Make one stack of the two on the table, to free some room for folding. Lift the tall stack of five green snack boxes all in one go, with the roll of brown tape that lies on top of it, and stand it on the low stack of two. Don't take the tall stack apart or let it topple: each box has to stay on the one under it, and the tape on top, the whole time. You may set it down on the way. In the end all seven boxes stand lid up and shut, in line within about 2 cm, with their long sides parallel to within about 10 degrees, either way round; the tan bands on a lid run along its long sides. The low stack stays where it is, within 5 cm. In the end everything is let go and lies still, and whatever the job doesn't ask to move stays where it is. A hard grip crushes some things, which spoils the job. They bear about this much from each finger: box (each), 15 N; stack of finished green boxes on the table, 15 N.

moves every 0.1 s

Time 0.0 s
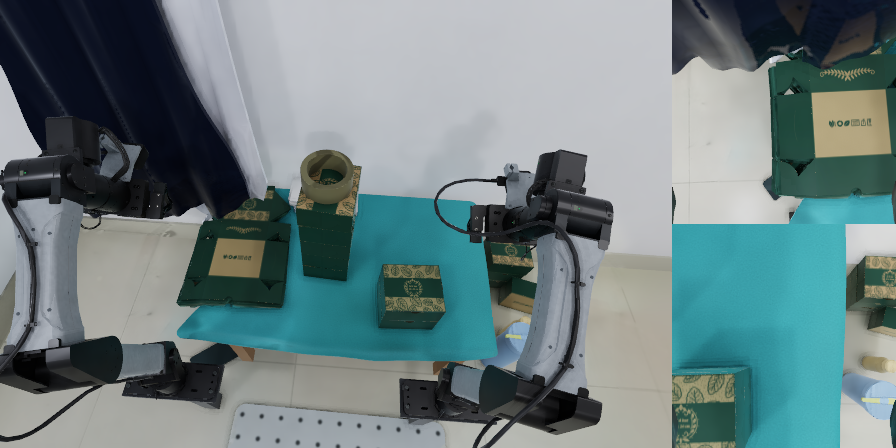C557 R582652347500587549600501498098 L409651358504587549600499493098

R497502502500499501460 L504502499500499498460
R494504503500497502460 L507505499499497497460
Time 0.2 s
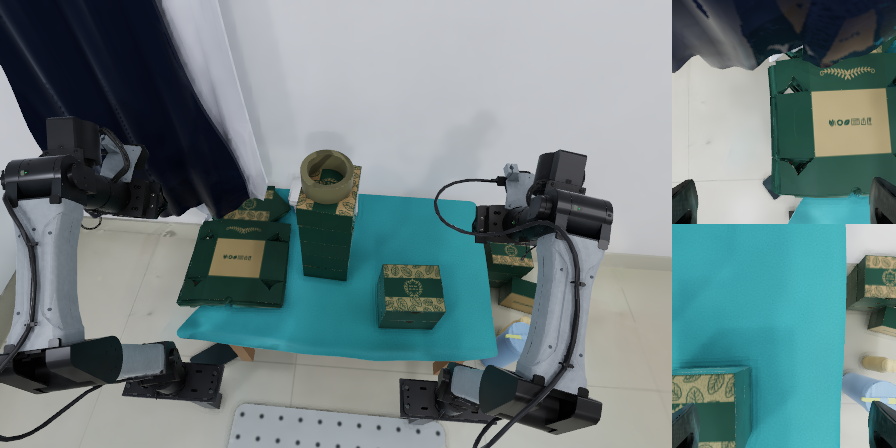C557 R582652347500588548600501498069 L409651358504588548600499493069

R487509507499493505466 L517511497499493493460
R480513512499490509484 L525513497500489489474
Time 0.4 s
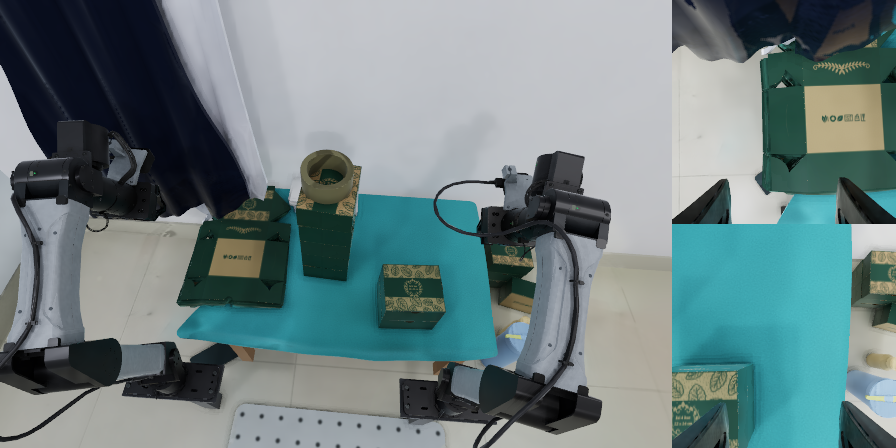C557 R581654348498588547600503499048 L412655357507589546600495495042

R469518519499484512492 L535518494500484484486
R461522522499480515500 L540522493499479480500
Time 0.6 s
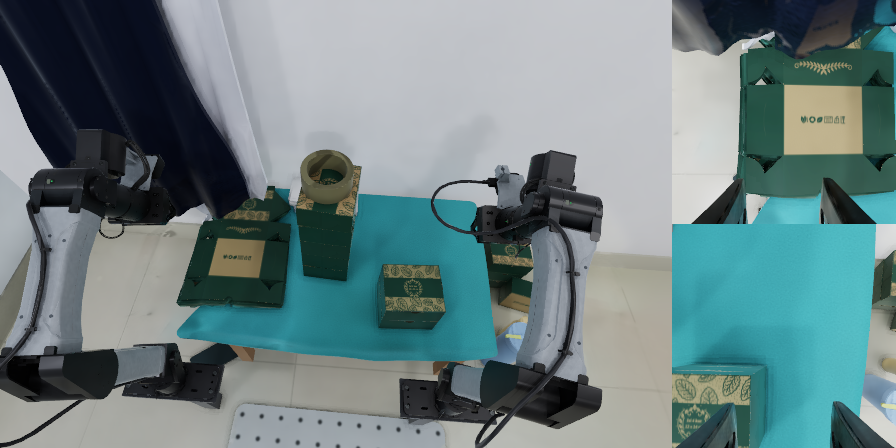C557 R577657351490589545599509505044 L418659356511588546599488500034

R453526524499476518500 L548527491498474475500
R448527525499473520500 L552531491496470472500
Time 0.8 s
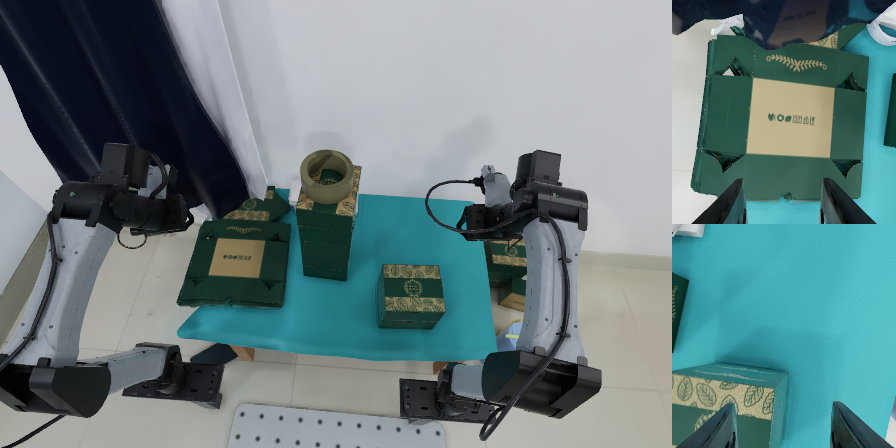C557 R572662354478588542597518515044 L427664355516587546597477509034

R444528526500471522500 L555534489495467470500
R441529526500470524500 L555535489493465469500
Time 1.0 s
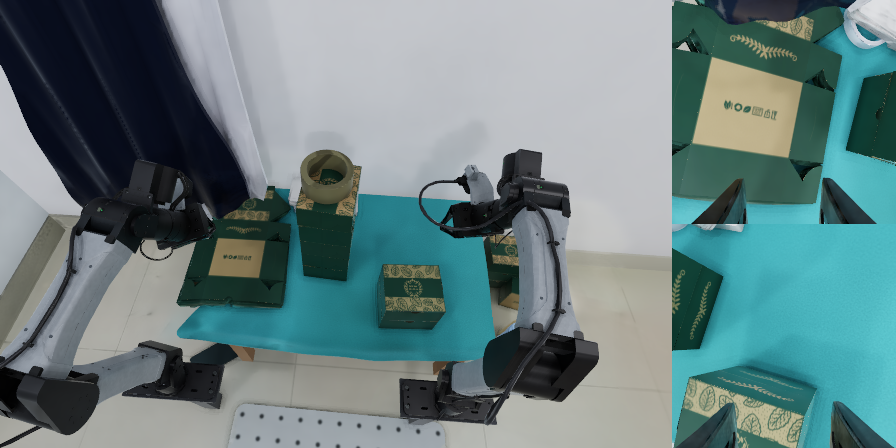C557 R566667358467586538594525524044 L434669354521586547593467518034

R441528524500470524500 L553535489492464469500
R441526523500470524500 L551535490492464469500
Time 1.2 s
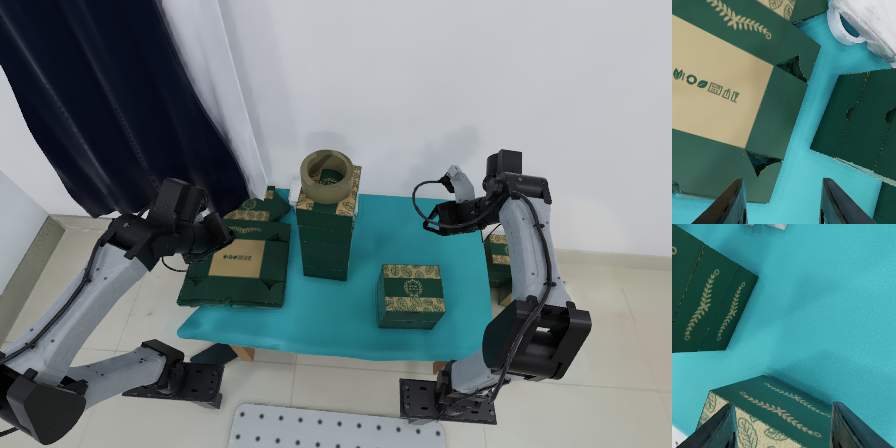C557 R558673363453583531586536535044 L445676352528584547584455531034

R445522521501472523500 L547532490492465471500
R449518520502474522500 L542530491492467473500
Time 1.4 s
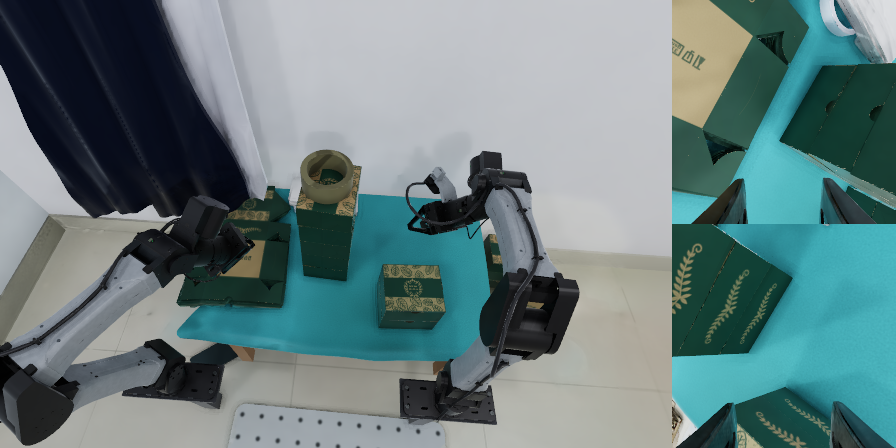C557 R549681366438576518574549546044 L456684350534580549568443546034

R456511519504478520500 L533524494493470476500
R461503520506481518500 L527520496493473480500
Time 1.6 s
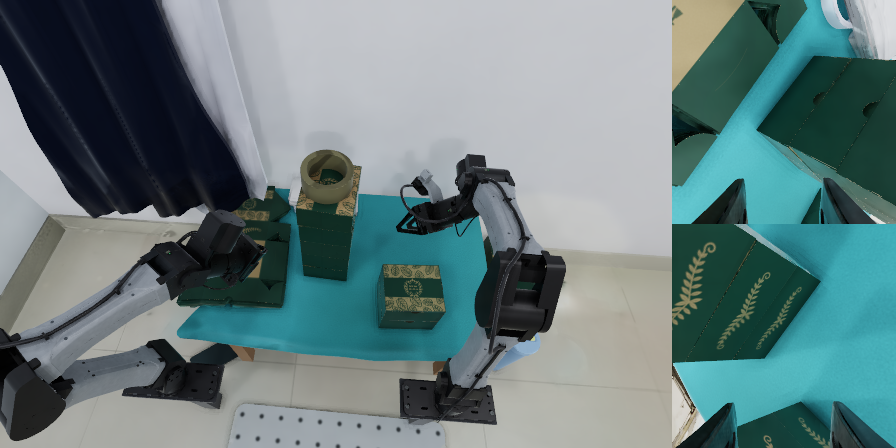C557 R544686369430571510565557551044 L463688348537577551555437555034

R470496516507485515500 L518514498495479485500
R477493513507488512500 L512510500496484489500
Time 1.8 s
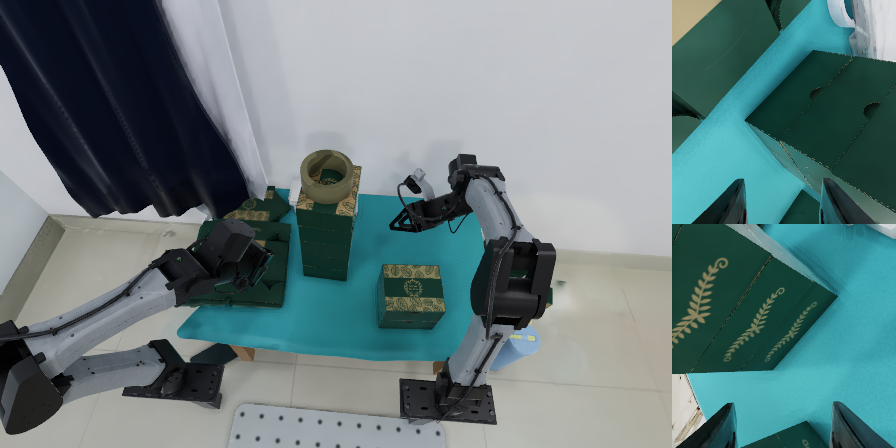C557 R541687371426567507559559555044 L466690348538576552547435560034

R484490508507492508500 L504505501498489494500
R488489506507494506500 L502501502499493497500
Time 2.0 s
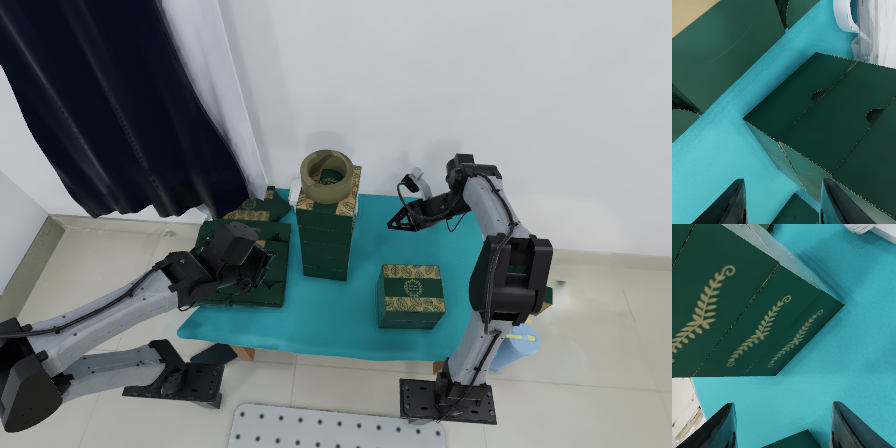C557 R539687372424565505555560558044 L466691347538576553540435565034

R490489505505496505500 L501500502500496498500
R491490504504497504500 L502499502501497499500
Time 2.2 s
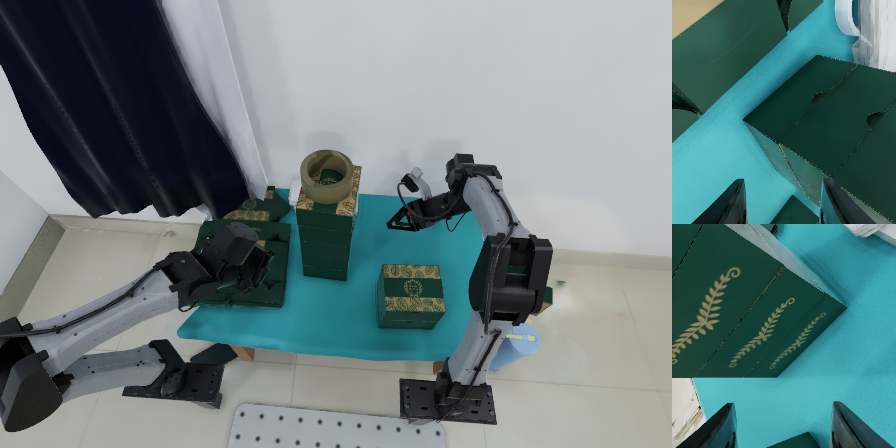C557 R539687372423564505554560558044 L466692347537576553539435565034

R492491505504497504500 L502499502
R492491504504497503500 L502499502
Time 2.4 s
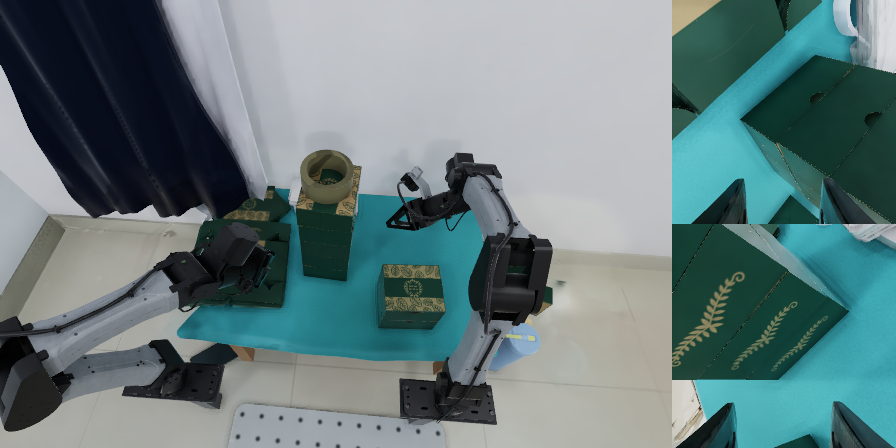C557 R538686372423563505553560560044 L466691348537576554538435565034

R493493503503497503500
R496496502502498502500
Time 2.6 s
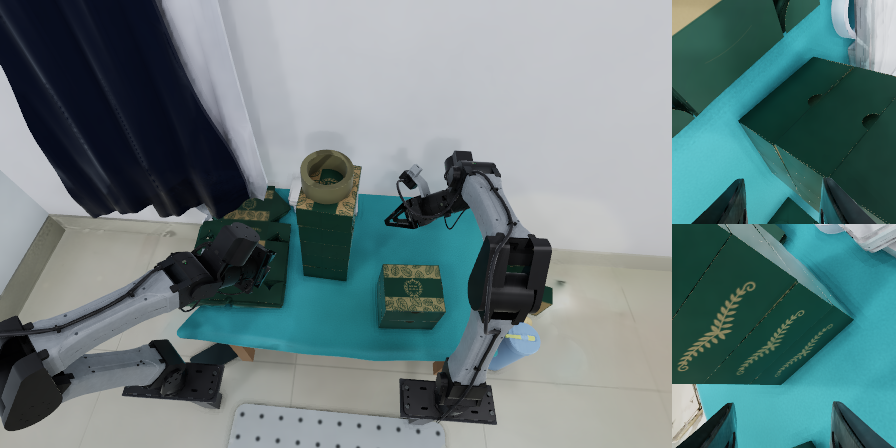C557 R537684373422562505551560562044 L467691348537575555537434565034

R498499501
hold
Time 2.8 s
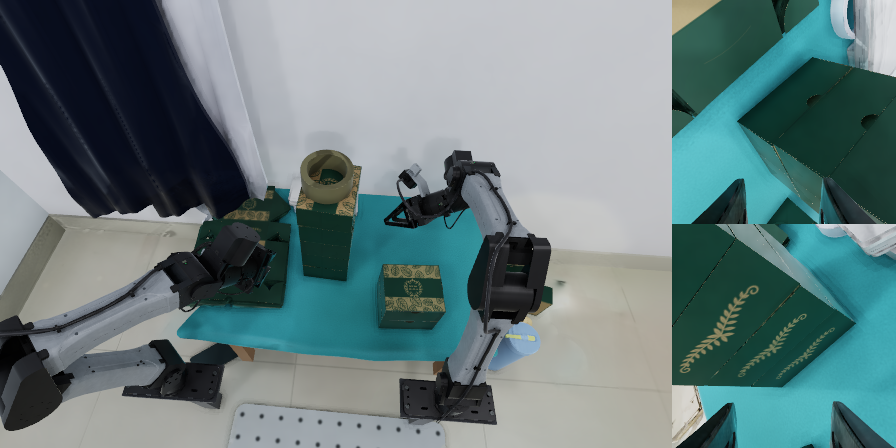C557 R537684373421561505550560562044 L467691348536575555537434565034

hold
hold
R498503500500499500500 L501503502500500499500
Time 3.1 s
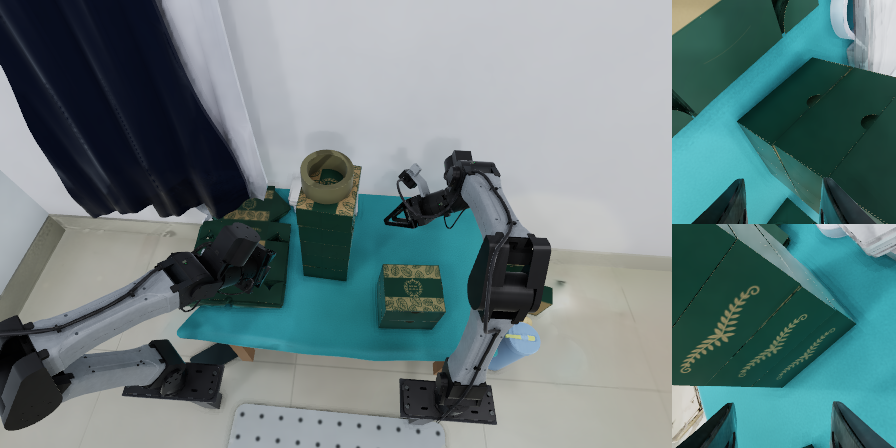C557 R536684373421561505550560562044 L467691348537575555537434565034

R497507500499498501500 L503505504501500498500
R492515499499494505500 L506512508502498495500
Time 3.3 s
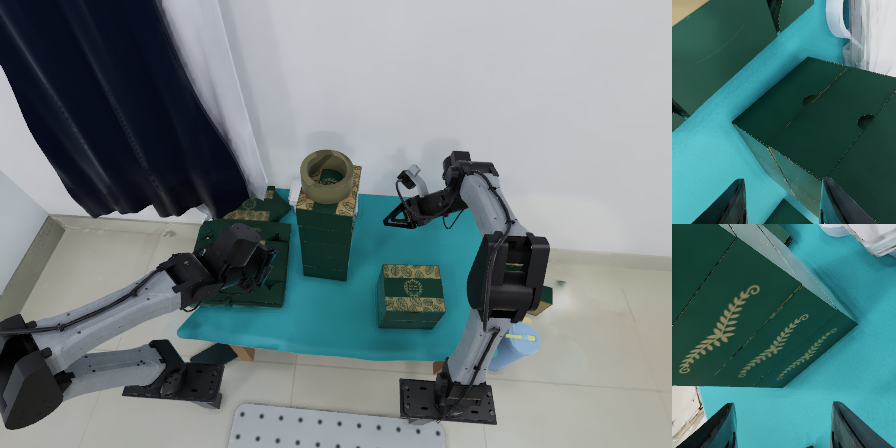C557 R536685373420560504549561563044 L468692349538573557536432564034

R489522499499491507500 L508517512502496493500
R484529498500486511500 L509524515503494490500
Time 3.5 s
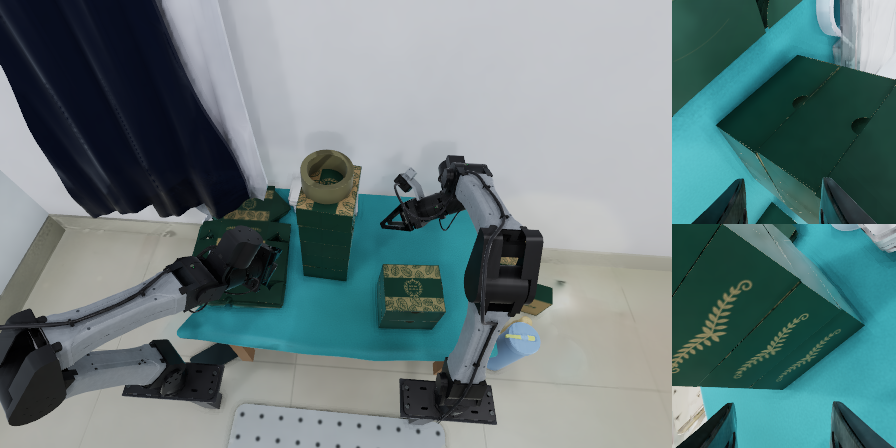C557 R534690373418557498543564563044 L471694352541569560531428562034

R480532498501482514500 L510528518504493488500
R478535499503481516500 L510533520503492488500
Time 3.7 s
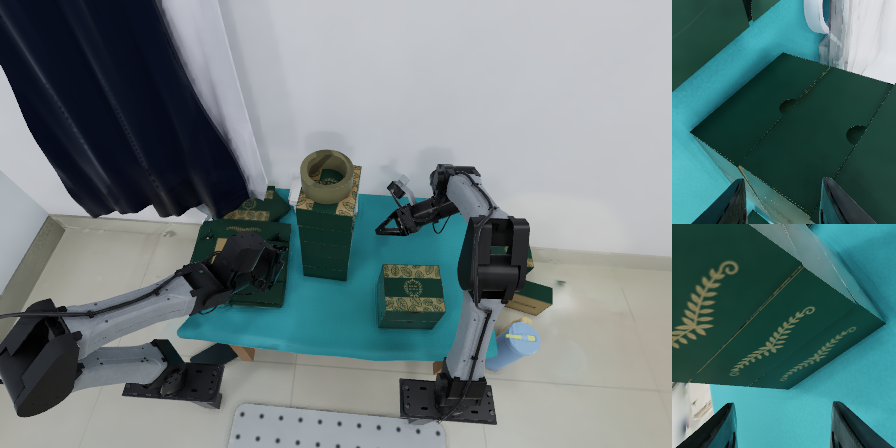C557 R532695372416553491536568563044 L473697354545563563524423559034

R477536501505480517500 L510536521502491488500
R477534501507484515500 L509536521501492491500
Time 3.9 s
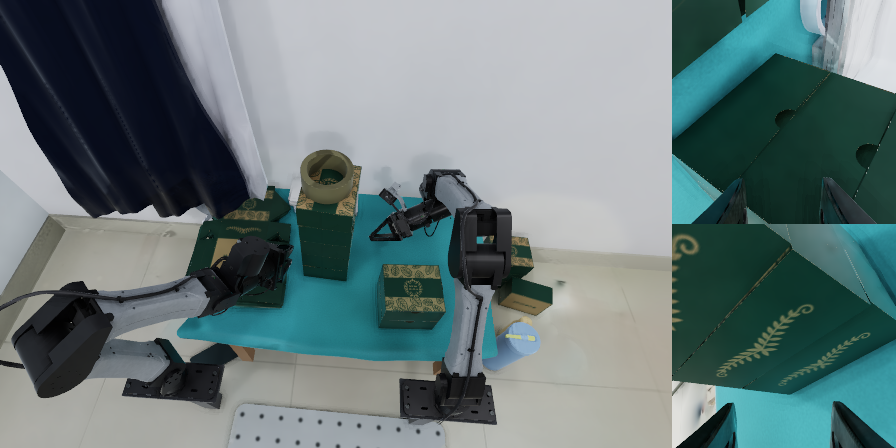C557 R527703371413544479521573565044 L477704359548556568514419557034

R478534503509488513500 L508536521500493494500
R481528501508493509500 L507531520499496497500
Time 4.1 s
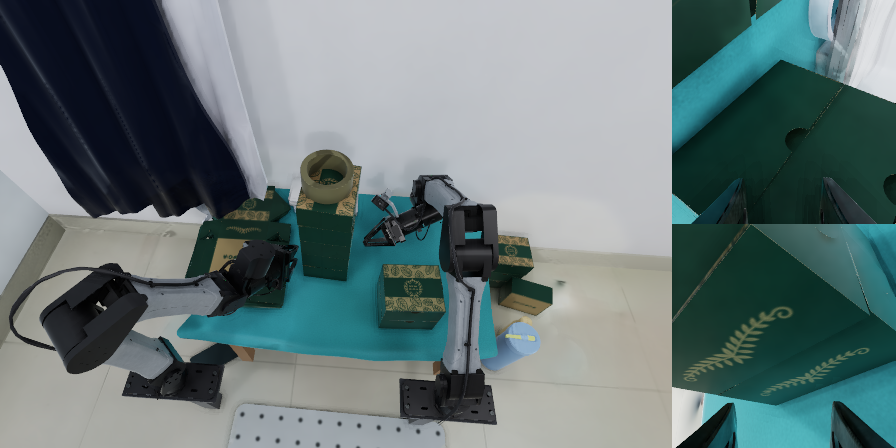C557 R523709371412539474512573568044 L480710362548553570509418557034

R483525502506496505500 L506528519498497499500
R488520501504499503500 L504519517
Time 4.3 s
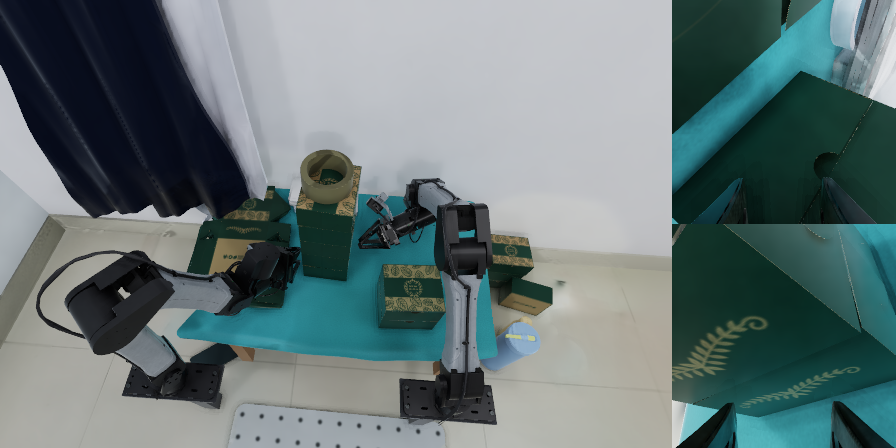C557 R520713372411538474508569572044 L480716364547555569509419558034

R491519498 L505511517
R495515495496501500500 L506499516
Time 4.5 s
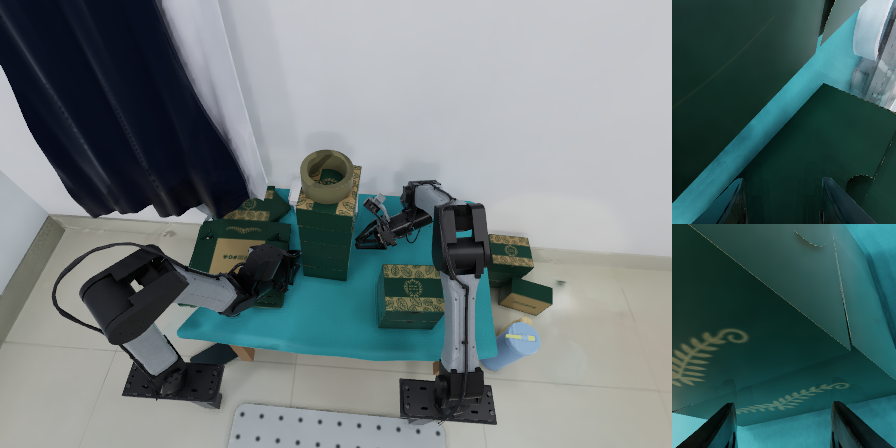C557 R519715373411538475507566574044 L480719364546557568510420560034

R497513493494501499500 L507493516502499497500
R499510494494501499500 L505490514502499497500
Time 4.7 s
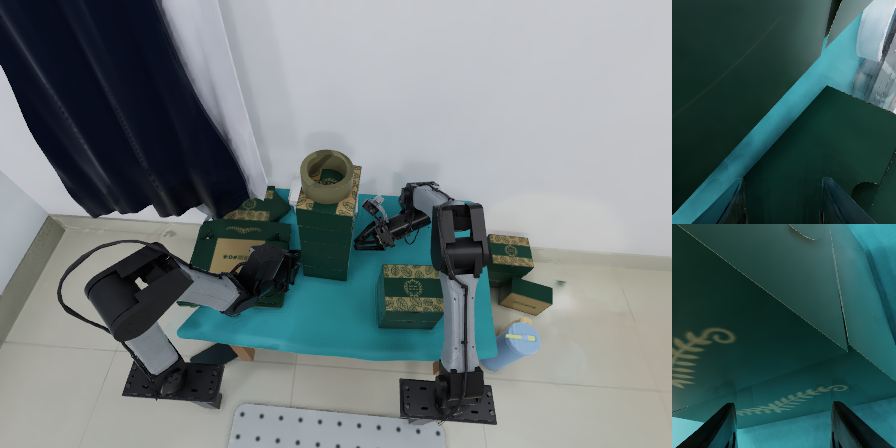C557 R518715373411537475507567574044 L481720365546557568510420560034

R500508494495501499500 L505489513502499497500
R501508495495501499500 L504489513502499497500
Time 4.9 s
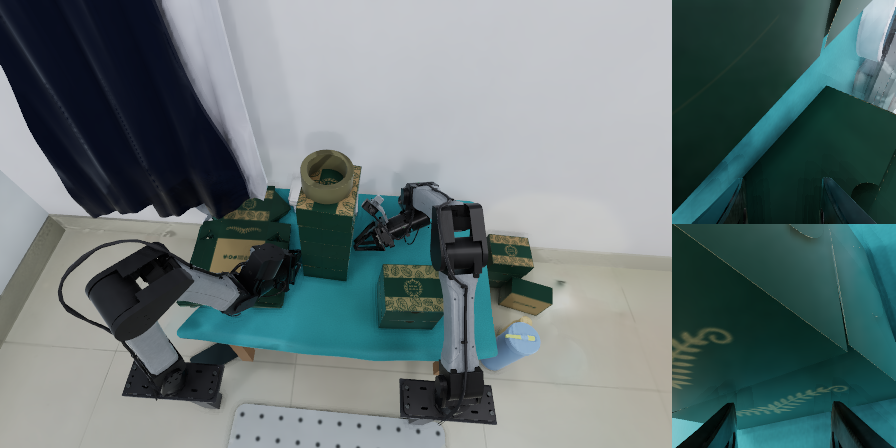C557 R518716373411537474507567574044 L481720365546557568510420560034

R501507495495501499500 L504489512502499497500
R501507495496501499500 L504489512502499497500
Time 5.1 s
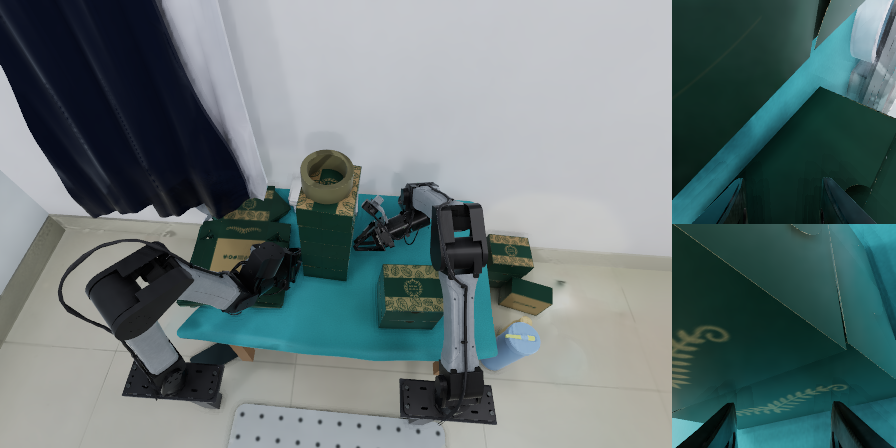C557 R518716372411537474507568573044 L481719366546556569509420559034

R501506495496501499500 L503491509502500498500
R501504497 L502496505
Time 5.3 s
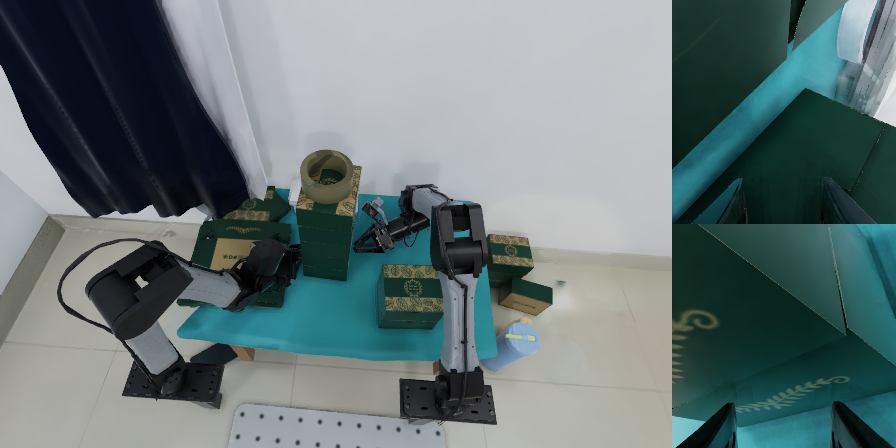C557 R518717372411537474508570571044 L481718368546555570507419558034

R501502499 L502499501
L502499500
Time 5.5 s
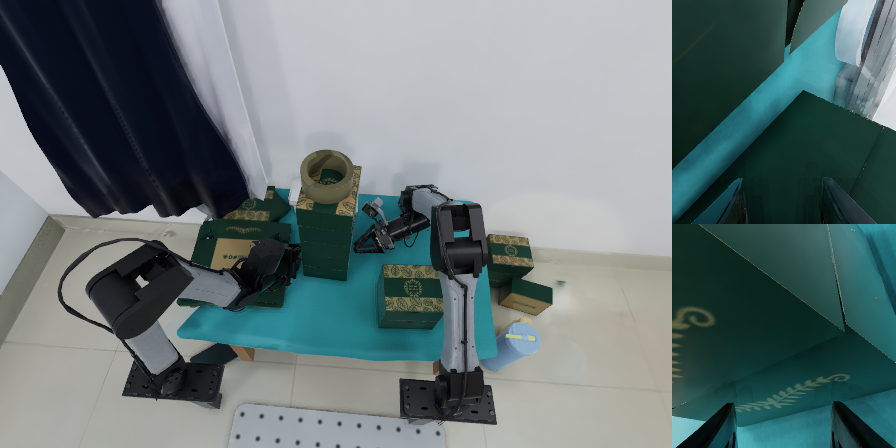C557 R518717372411537474508570571044 L481718368546555570507419558034

hold
hold
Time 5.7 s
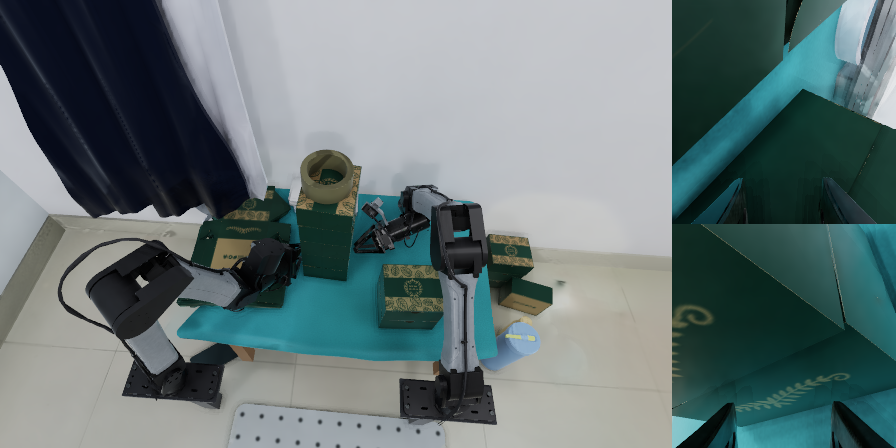C557 R518717371411537474508570571044 L481717368546554570507419558034

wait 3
R498494502502500501500 L503501498
R496487504504500502500 L506502496500499501500
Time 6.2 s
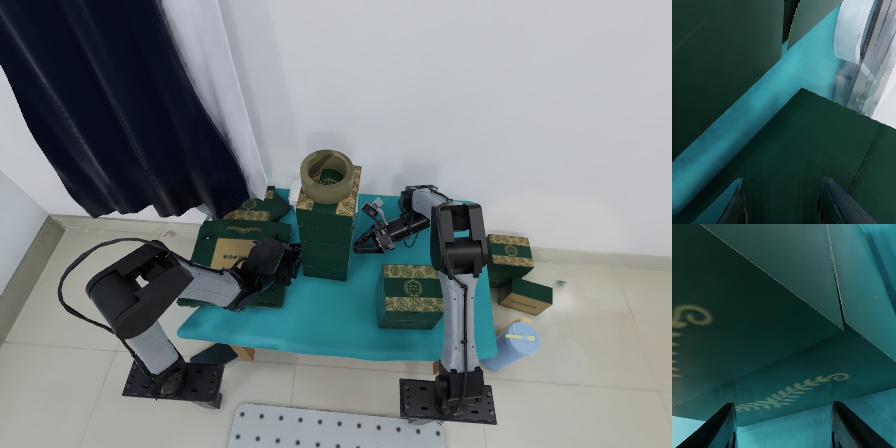C557 R518717371411537474508570571044 L482717368546554570507419558034

R493487503504500502500 L509501495499501500500
R491486502504500502500 L511499495
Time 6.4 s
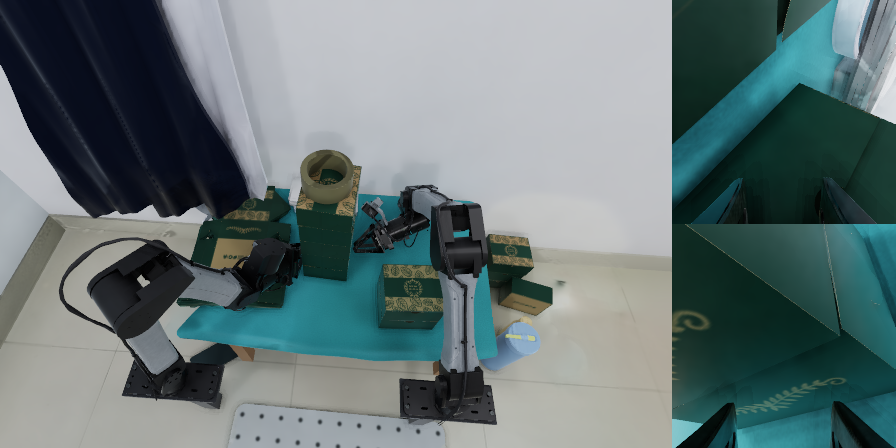C557 R518718372411537474508569572044 L483717368547554570507418557034

R488485500502499503500 L516495492499505497500
R487482498502499504500 L521492489499508495500
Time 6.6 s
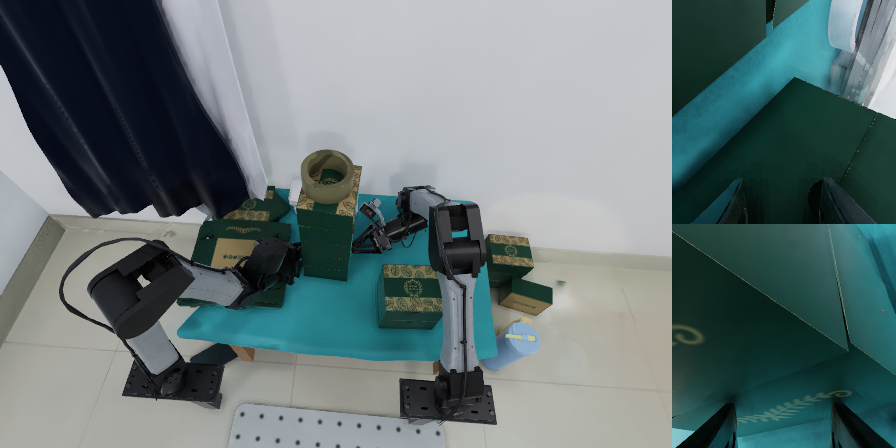C557 R516718372411536474507570571044 L484716368547553570507418557034

R484480498503498505500 L528487485499511493500
R479478496502497507500 L537481481500515490500
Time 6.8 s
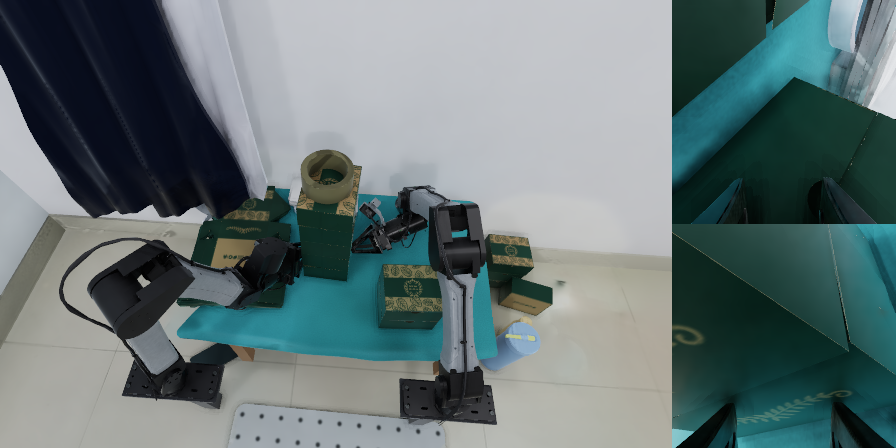C557 R516718372411536474507570571044 L484716368547553570507418557034

R476469497504498509500 L541472481501517488500
R473461499506498511500 L546463481502518486500
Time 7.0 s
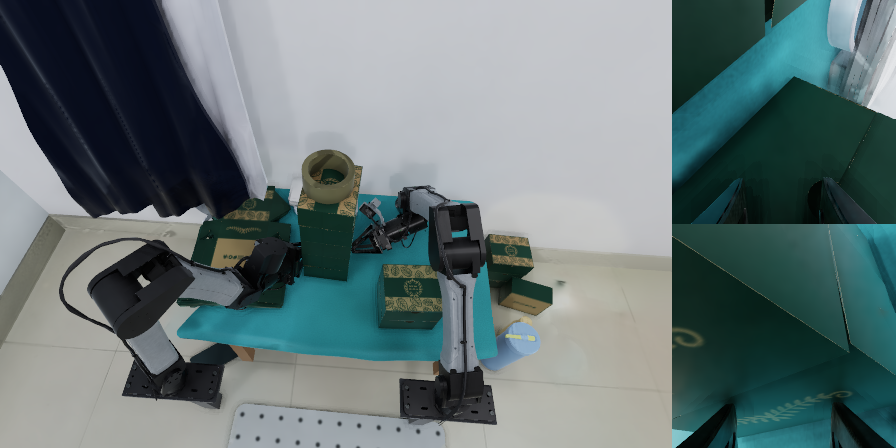C557 R516718372411536474507570571044 L484716368548553570507418557034

R473455499505498512500 L545458481503518485500
R474449499505499513500 L545453482503518485500
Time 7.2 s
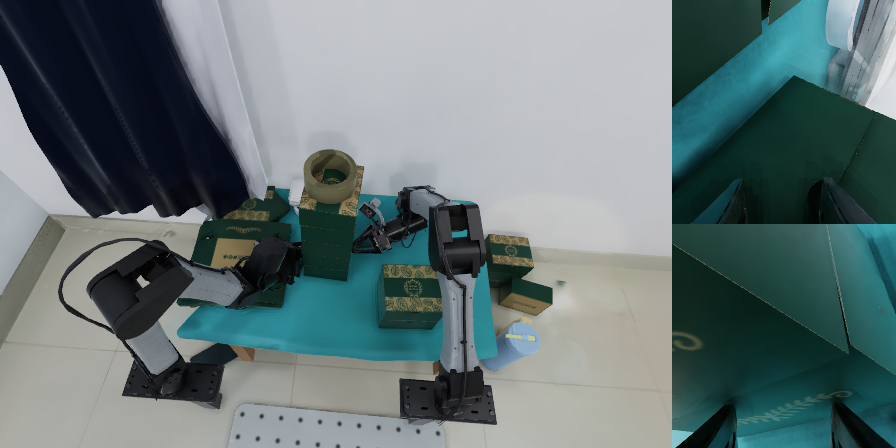C557 R516718372411536474508570571044 L484716368548553570507418557034

R476445499506500513500 L545448481503518486500
R478441500506501513500 L545443480504519486500
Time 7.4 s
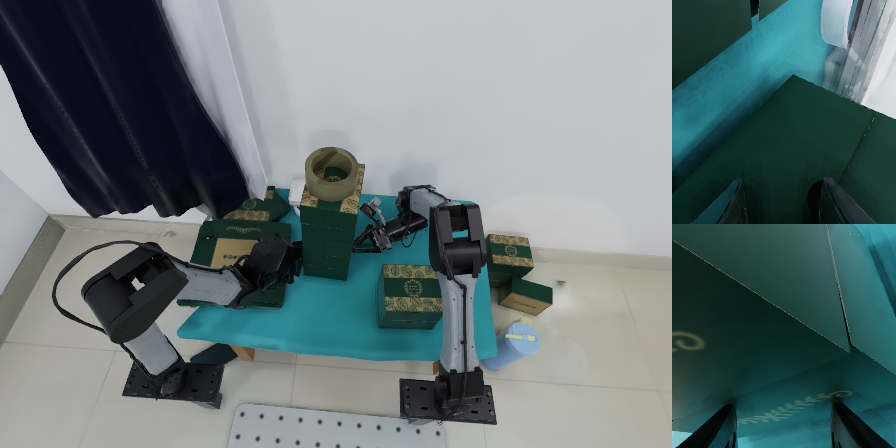C557 R516716371410536474507570571044 L484713368548553570507418557034

R481436497505502514500 L547438478504520485500
R484435495503503514500 L549437476504521485500
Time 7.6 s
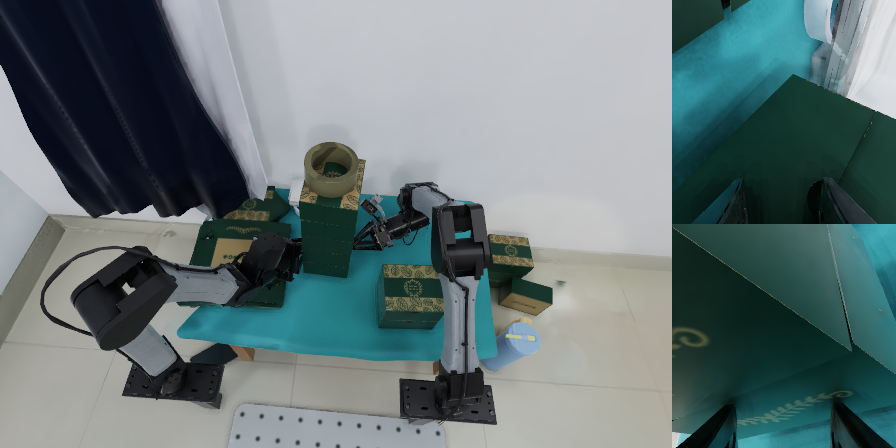C557 R517712371409535476507569572044 L484709368548553570507418557034

R487433491502505515500 L551435472503523486500
R490432489502506515500 L552434469503524487500
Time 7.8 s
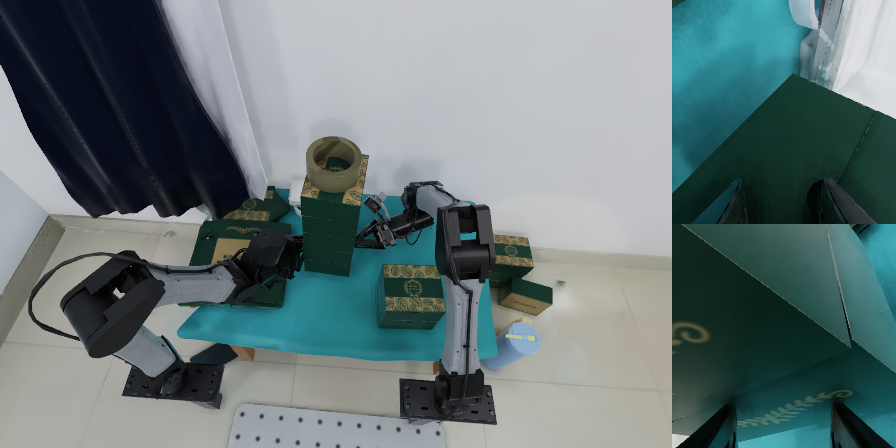C557 R518707370408533478508570571044 L486705367550553568507419558034

R493431486503508515500 L553432467503525487500
R494431485503508515500 L552432466504525487500
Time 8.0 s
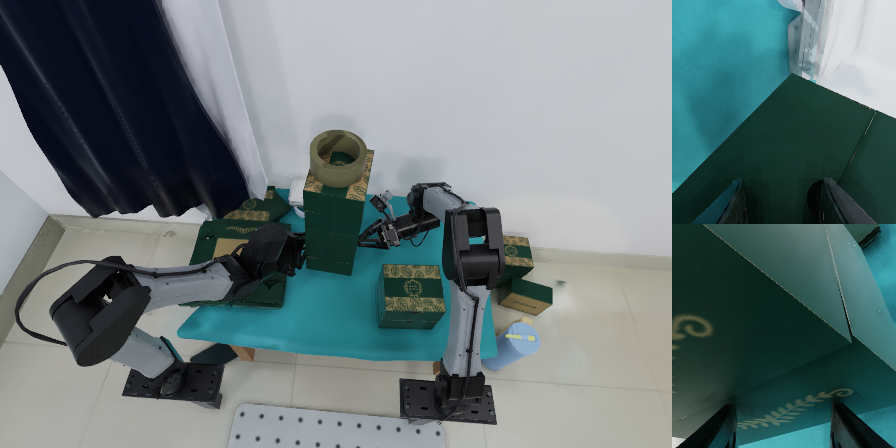C557 R520702368407531483510570571044 L487700366552553567509419557034

R497432481502508514500 L553432463503527488500
R499434480502508513500 L553434460503528488500
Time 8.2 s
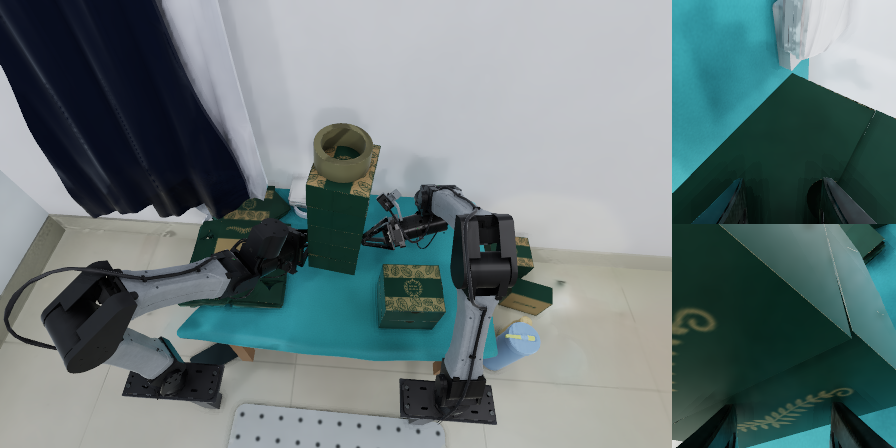C557 R521698366405530487512570571044 L489695365554553566510419557034

R502439478502507510500 L554437458502529489500
R504443476502507507500 L555439455502531489500
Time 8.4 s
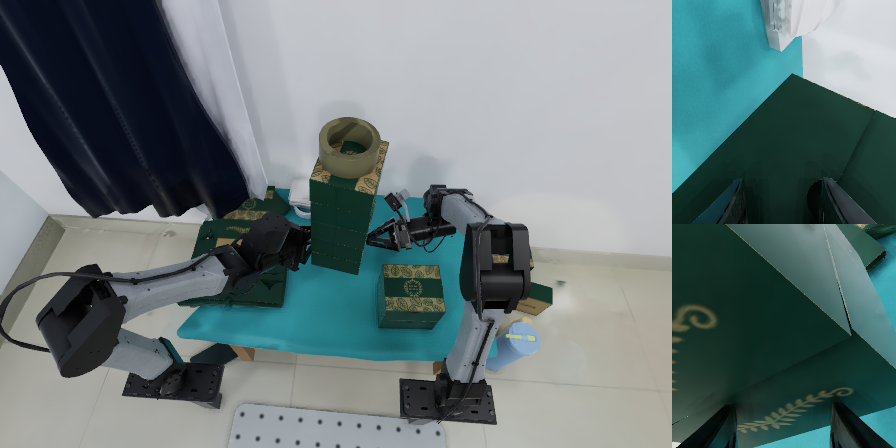C557 R525691363404529494517570570044 L492689364557553562513419557034

R506447475502506506500 L556446453501533490500
R506449475502506505500 L556453452500534491500
